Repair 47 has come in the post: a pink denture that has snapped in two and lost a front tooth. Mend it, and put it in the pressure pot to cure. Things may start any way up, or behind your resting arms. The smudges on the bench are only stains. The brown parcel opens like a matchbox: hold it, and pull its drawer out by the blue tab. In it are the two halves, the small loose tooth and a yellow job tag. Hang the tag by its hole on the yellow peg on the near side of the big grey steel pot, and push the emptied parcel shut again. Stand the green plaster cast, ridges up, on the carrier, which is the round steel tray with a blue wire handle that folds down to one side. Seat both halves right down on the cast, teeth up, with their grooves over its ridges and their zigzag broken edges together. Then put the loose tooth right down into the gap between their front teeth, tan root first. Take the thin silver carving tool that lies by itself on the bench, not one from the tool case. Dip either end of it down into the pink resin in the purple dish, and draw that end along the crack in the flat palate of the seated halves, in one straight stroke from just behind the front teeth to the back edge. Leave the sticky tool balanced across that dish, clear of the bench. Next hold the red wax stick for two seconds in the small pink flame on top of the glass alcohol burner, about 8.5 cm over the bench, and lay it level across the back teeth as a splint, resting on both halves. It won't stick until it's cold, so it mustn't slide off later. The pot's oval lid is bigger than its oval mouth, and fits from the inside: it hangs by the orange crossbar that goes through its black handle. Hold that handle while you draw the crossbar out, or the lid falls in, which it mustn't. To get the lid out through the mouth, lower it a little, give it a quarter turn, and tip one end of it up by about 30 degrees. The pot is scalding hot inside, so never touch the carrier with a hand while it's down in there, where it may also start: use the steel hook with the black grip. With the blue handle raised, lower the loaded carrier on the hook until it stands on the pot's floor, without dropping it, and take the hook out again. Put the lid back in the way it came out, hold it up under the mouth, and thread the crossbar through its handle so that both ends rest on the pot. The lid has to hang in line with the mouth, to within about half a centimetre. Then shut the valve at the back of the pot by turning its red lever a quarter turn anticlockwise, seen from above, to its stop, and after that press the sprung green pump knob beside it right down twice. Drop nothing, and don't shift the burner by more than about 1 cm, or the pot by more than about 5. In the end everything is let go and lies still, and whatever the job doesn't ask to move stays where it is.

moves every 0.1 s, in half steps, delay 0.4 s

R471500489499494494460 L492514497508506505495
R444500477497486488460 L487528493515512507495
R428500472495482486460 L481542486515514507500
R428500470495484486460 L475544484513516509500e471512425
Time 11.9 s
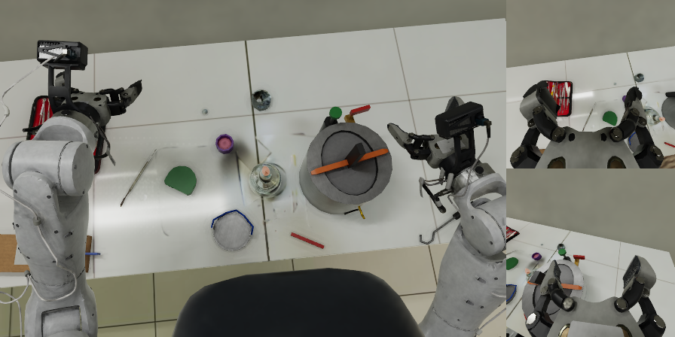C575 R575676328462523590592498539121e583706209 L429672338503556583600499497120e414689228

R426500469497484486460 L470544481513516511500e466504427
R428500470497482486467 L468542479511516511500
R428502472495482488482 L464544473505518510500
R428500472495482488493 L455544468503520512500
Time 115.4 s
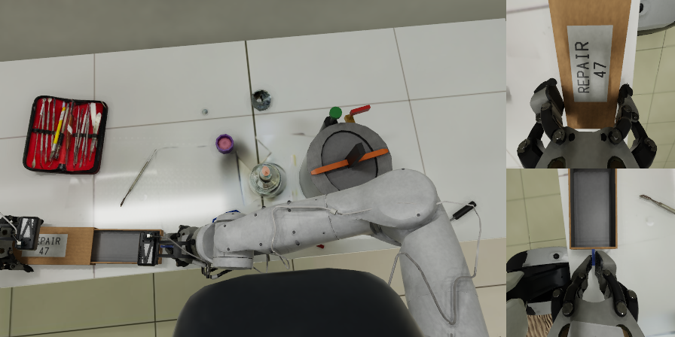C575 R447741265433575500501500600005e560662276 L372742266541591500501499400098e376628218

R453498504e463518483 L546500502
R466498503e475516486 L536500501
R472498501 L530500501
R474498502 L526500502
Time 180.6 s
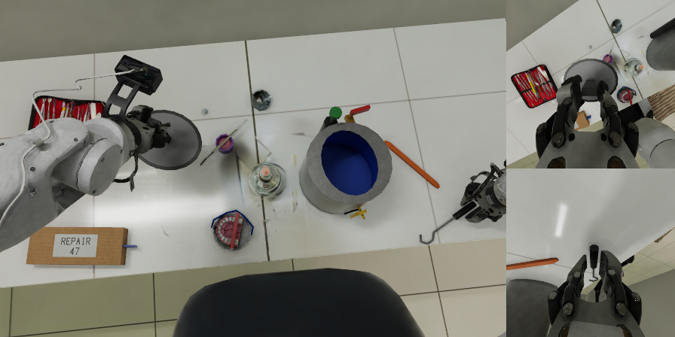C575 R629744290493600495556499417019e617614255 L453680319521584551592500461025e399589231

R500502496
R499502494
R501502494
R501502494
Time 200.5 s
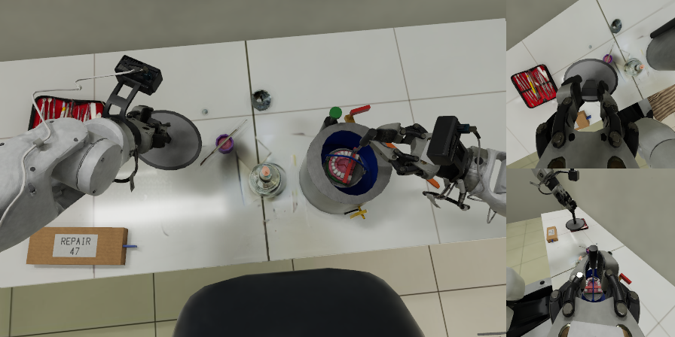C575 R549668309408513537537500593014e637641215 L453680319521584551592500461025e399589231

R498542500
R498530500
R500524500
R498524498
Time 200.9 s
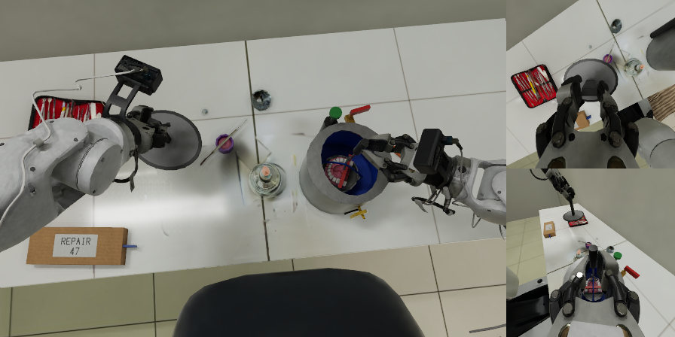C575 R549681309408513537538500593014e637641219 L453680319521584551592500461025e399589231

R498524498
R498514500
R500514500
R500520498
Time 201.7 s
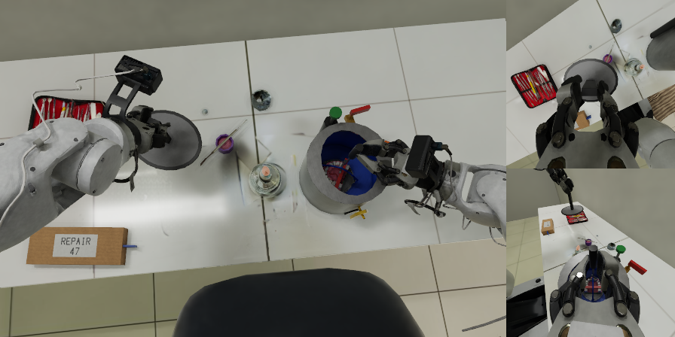C575 R549689310408512537538500593014e636642223 L453680319521584551592500461025e399589231

R500514498
R500510498
R500508496
R500508498
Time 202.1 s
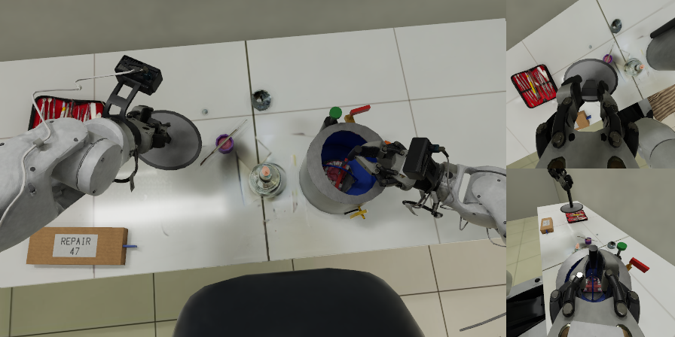C575 R549692310408512537538500593014e636642224 L453680319521584551592500461025e399589231

R500506498
R500506498
R500504498
R500504498
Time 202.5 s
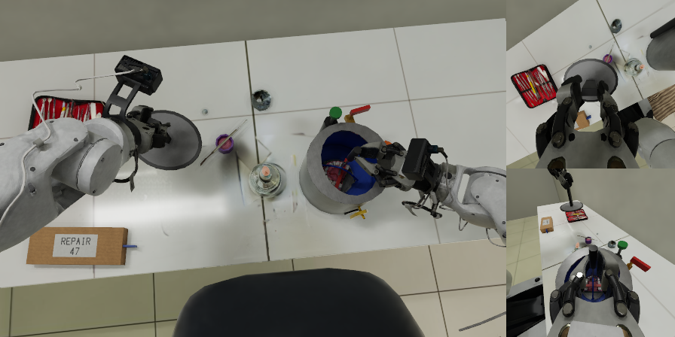C575 R549693309408512537537500593014e636642225 L453680319521584551592500461025e399589231

R498504498
R498504498
R500504498
R500504498
R498504498
R498504498
R500504498
R500504498
R500504498
R498504498
R498504498
R500504498
R500504498
R498504498
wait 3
R503504508
R507502517500502498490
R510500523
R510498525
R510488525
R508480521
R505464514
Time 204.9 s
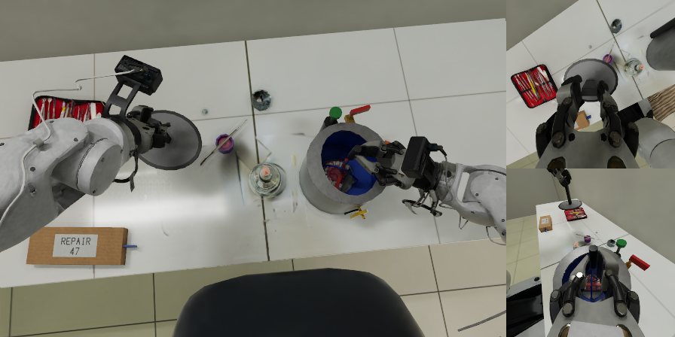C575 R550694311408514538538500593014e635642226 L453680319521584551592500461025e399589231

R501452506
R502424502
R500406502
R500394502
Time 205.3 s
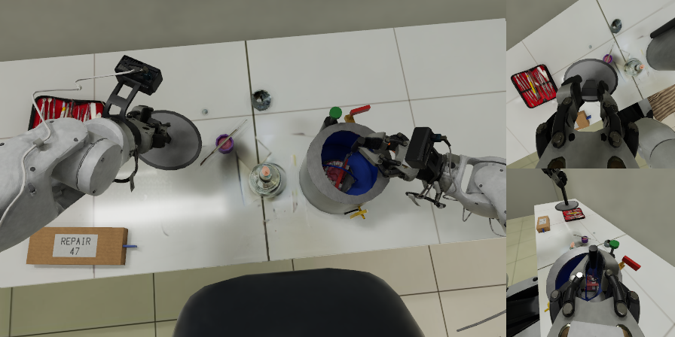C575 R552693315408514538538500592014e635642228 L453680319521584551592500461025e399589231

R498394500
R500432500
R500470500
hold
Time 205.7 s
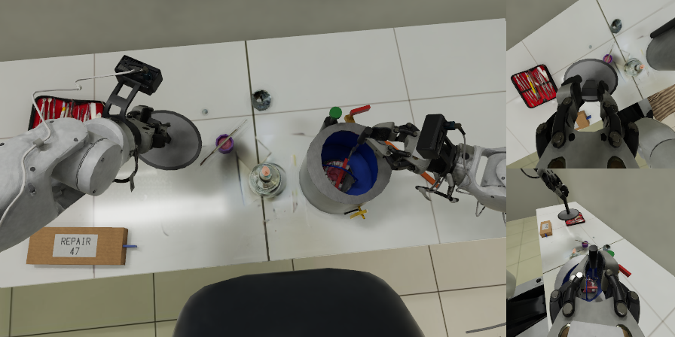C575 R552678315409515538538501592014e636641222 L453680319521584551592500461025e399589231

hold
hold
hold
hold
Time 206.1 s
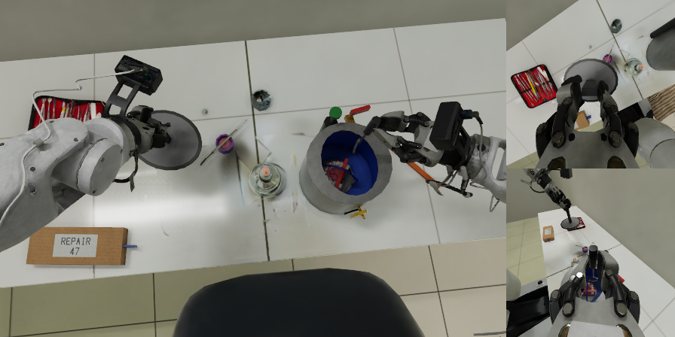C575 R552668315409514538538500592014e637640219 L453680319521584551592500461025e399589231

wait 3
R522484504496500496490
R546466506495502491490 L502500500
R565474516492510481490 L502500500
R567498516486512473490 L500500500
R565508514485512471490
R565508514485512471490
R565508514485512471490 L512500499500498498490
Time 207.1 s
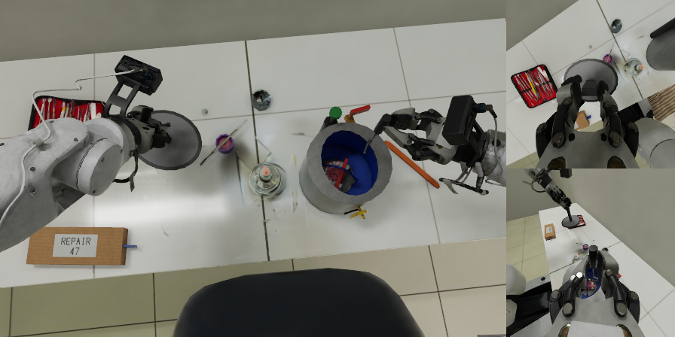C575 R557665315410520538539502592014e637640217 L453680319521584551592500461025e399589231

R563506514485512471490 L522498498
R561510513485512471490 L549494496500494496490
R559514513485512471490 L566490498501488494490
R537508509491508483490 L551492496500494496490
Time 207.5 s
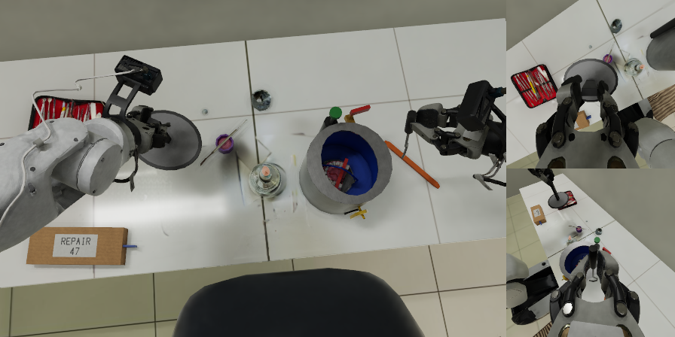C575 R570667317420544540547504588014e637640215 L453680319521584551593500462025e399589232

R529510509491506487490 L551492496500496496490
R538522505487506483490 L560492497499490494490
R539520508488508481490 L573490496501490494490
R539524508488508481490 L570490498501490494490
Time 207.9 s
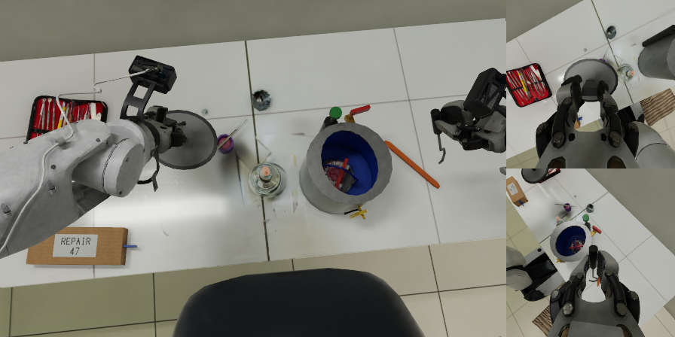C575 R582670319434563540554503584014e637639217 L462679319520583552595497468025e402588235

R540530506486508481490 L573490496501490492490
R540532506487508483490 L568488498501490492490
R538540503487508483490 L570490498501490492490
R542550502484510480490 L574488499501488492490
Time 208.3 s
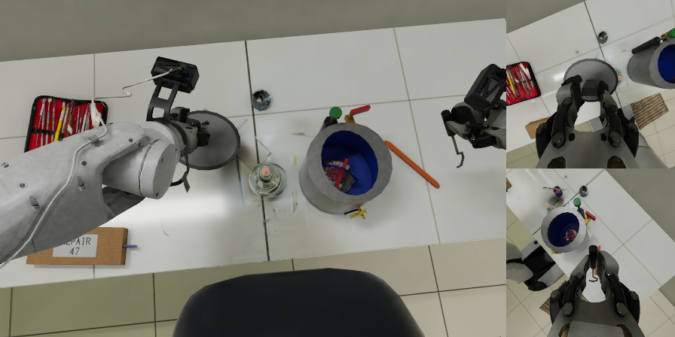C575 R589674320444574537558503581014e637639220 L473677318519582553597493475025e407588239

R538550501484508480490 L571490496501490494490
R538554501483508482490 L571490496501490494490
R538564497482510482490 L573492496499490492490e563488520
R538564497483510482490 L571494496501490492490e567480512
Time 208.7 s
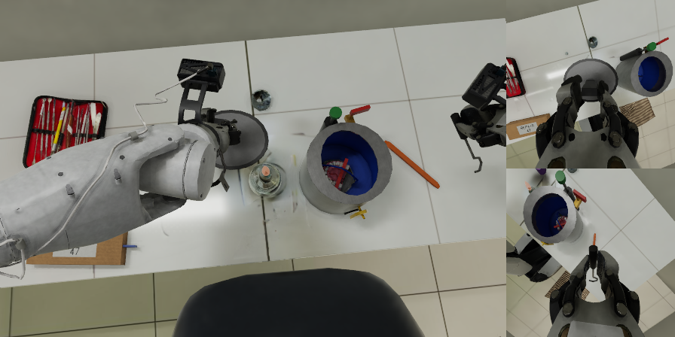C575 R597681320456584533563503578014e636638223 L486675318519581555598488484025e414589245

R534564497483508482490 L562490502502490496490
R535568495483508484490 L562492500503488494490
R535572493483508484490 L569494496501490492490
R535574493483508484490 L567500494499490492490e572482498
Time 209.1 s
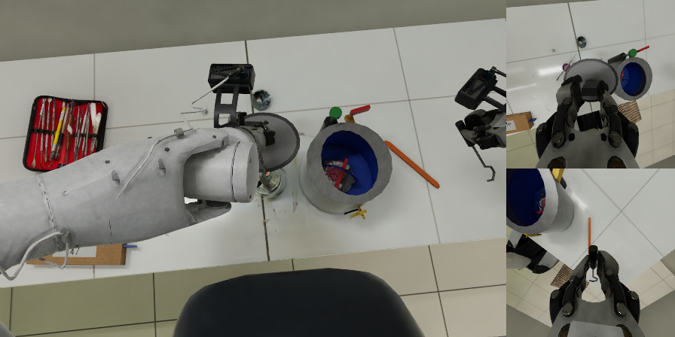C575 R605691321469592525568503573014e635638227 L501674316519581556598482493025e424590250

R531574495483508484490 L565500496501488492490e581472489
R531574495483510484490e487520533 L556496501504488496490
R533574493483510484490e485522533 L558500499503488494490
R531574493483508486490 L563504494501488492490e569498494
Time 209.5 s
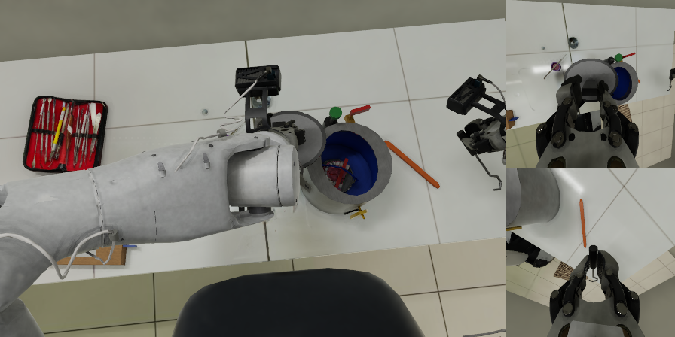C575 R612704320481597516572502570014e634639232 L513674315518580557597477501025e435589253

R531574493483508486490 L563508490501488494490e573496488
R533574493483508484490 L559506495504488496490
R533574493483508484490 L558508497503488492490
R529568493485508487490 L557510493501490492490
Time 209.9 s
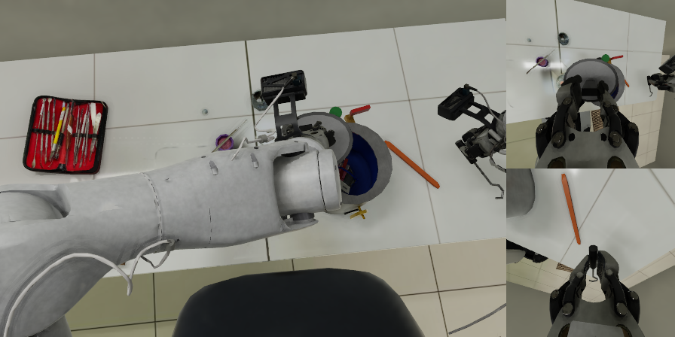C575 R618718319492599507576502565014e631642238 L525674314516579558596472511025e448587253

R521546494491506491490 L539508493501494494490
R512532495495504493490 L537506495500494496490
R510528497496502496490 L534506497500492496490
R506528497 L537506493500494496490
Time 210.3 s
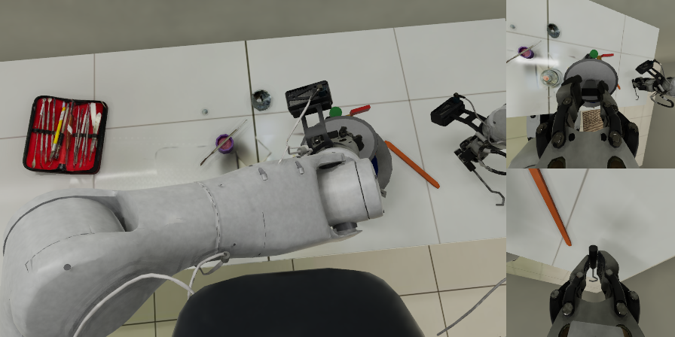C575 R624731318502600496580501561014e627645246 L536676312514578560593468519025e461589252

R508522497496500498490 L528506497500494496490
R506516497 L522504498
R504516496 L514502499500498498490
R502518496 L512500499500498498490e499514510
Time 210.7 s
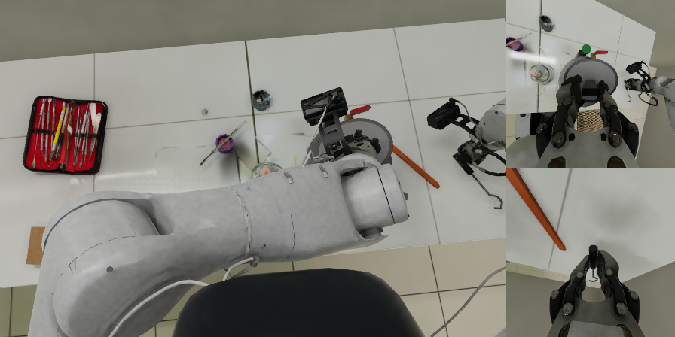C575 R626737318505600493581500559014e624647249 L543678311514578561591466524025e467592252

R502518496 L510500499500498498490e499516512
R502518498e493496509 L512502497498498496490
R504520498e493496511 L510500501
R504512498 L508500501
